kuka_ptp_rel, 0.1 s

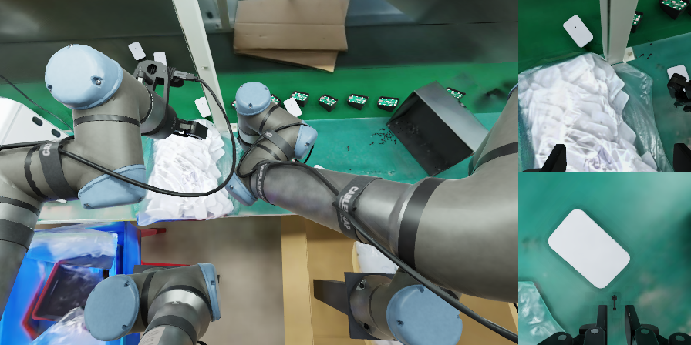R joints -36 -109 -115 -45 91 97, 412 42 36, -1 0 -100, -69 -73 0, 18. L joints -80 -61 -129 -62 84 18, 381 207 256, 34 -6 -94, -17 -99 0, 88. Camera 75 1 765, 37 3 -93, 3 -100 -2

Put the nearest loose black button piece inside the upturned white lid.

R: PTP_REL {A1 -0.03, A2 -0.50, A3 -0.16, A4 0.68, A5 0.00, A6 0.13}
R: GRIP(18.2)
L: GRIP(87.5)
